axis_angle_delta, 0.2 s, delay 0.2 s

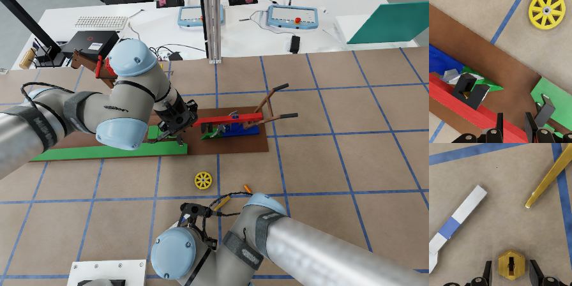R 178 76 26, 0 0 -100, -20 -98 0, 43. L 526 102 162, 9 -13 -99, -54 83 -16, 27. Camera 219 -14 696, 41 3 -91, -2 -100 -5

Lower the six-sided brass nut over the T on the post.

right position: -0.1 -0.2 -0.7; rotation: -0.62 0.78 0.13 0.2; gripper: 4.3
left position: 0.0 0.0 0.0; gripper: 2.7
